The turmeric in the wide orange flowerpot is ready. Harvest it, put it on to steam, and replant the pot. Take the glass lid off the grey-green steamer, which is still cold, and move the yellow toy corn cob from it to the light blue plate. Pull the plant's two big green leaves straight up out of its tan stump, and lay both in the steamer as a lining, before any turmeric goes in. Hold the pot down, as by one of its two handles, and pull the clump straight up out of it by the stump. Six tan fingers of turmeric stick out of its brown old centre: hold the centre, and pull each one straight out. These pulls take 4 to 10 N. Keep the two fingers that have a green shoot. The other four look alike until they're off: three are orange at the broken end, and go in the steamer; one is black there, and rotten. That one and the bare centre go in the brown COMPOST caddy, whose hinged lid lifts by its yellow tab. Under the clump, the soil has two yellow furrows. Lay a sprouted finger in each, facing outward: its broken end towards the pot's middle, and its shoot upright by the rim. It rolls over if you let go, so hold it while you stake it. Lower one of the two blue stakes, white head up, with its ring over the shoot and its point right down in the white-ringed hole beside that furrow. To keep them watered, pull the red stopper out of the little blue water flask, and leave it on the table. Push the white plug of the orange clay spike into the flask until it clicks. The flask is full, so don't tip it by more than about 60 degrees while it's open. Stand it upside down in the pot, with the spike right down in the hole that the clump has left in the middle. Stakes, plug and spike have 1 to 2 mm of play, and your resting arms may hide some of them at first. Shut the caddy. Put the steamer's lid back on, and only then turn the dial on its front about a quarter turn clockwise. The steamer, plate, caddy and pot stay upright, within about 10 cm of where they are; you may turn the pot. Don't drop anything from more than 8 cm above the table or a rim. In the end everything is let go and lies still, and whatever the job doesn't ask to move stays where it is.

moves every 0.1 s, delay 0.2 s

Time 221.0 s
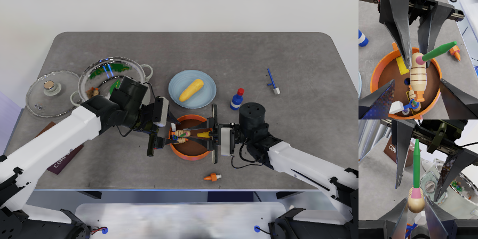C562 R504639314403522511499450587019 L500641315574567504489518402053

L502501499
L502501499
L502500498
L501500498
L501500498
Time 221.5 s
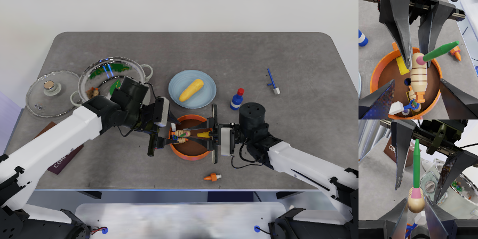C562 R504639314403522511499450587019 L501641315574567504489518402053

hold
hold
hold
L500500500500501500460
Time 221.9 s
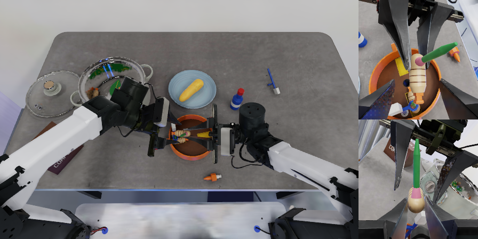C562 R504639314403522511499450587019 L501641314574567503488517402053

L500500500500501500460
L500500500500501500460
L500499500500500500479
L500499500500500500482
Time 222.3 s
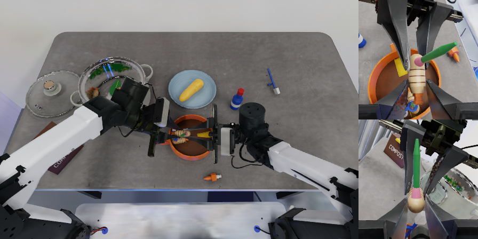C562 R504639314403522511499450587019 L501642314574567502488517402020

L500499500500500500482
L500499500500500500482
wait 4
R500501500500500500516
R500500500500501500516
R500500500500501500513
hold
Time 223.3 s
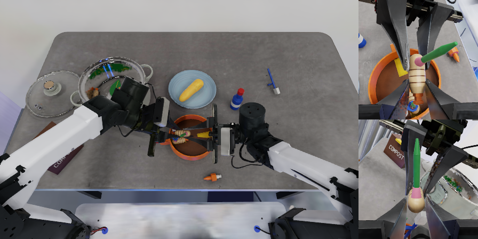C562 R504639314403522511499450587026 L501641314574567502488517402019

hold
hold
hold
R503499500 L502502502499499500490
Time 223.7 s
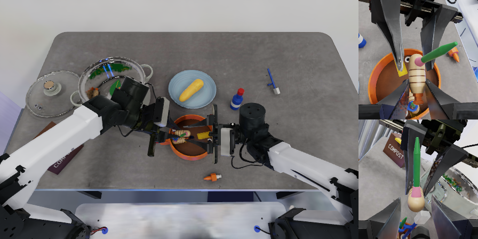C562 R504639314403522512499450586034 L501641314574567502488517402019

R507498499 L505504503497498501490
R517495499498500500500 L511508506494496503490
R524493497497500500500 L515511508491495504490
R530488498494502500500 L517515510489493506490
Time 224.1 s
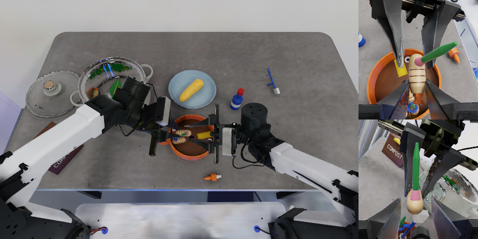C562 R505638314403522513500450587034 L502642315574567501489514402019

R532485499491503500500 L518516511488492507490
R525487499492502500500 L513513508490494506490
R523485499490503501500 L511513507490494506490
R527481501487505501500 L513514508490494506490
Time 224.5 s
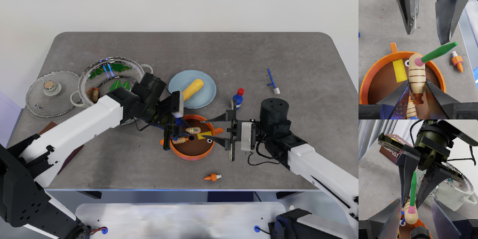C562 R516633315404522516504456590034 L509646319570571497495500400019

R527480502487505502500 L514514508490494506490
R526481501486505502500 L513515508490493506490
R528479501485505502500 L513515509490493506490
R527479501486505502500 L512515507490494506490
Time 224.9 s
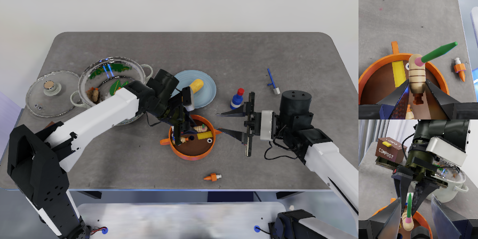C562 R525626317405523520511466594034 L514650321567574492501489401019

R527480500485505502500 L510518507489493507490
R528481501484506503500 L509521507488493508490
R522485499487504503500 L506519505491494507490
R519490500487505504500 L502520503492494507490
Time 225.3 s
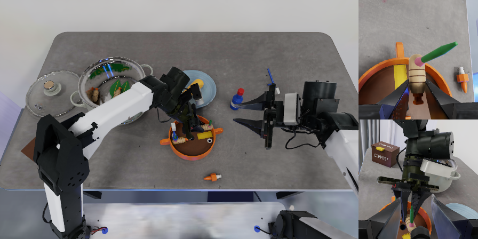C562 R537617320407526524521486597034 L520655325564576487511475404019

R520493503484508505500 L502521503491494507490
R518499506482510506500 L500520503492495507490
R514504507482510507500 L498516501494496506490
R512508509482511507500 L498509501498498503490
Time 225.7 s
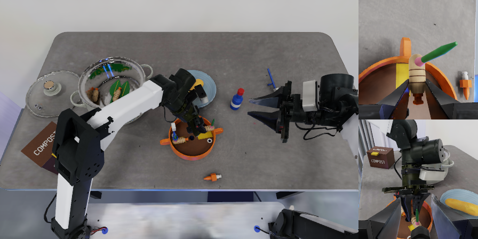C562 R546615322408528528531506595034 L522662326559578482519464409019

R513509510482511507500 L498506501
R513510511483512507500 L498505501
R513511511482512507500 L498504502
R514510511483512506500 L498504502
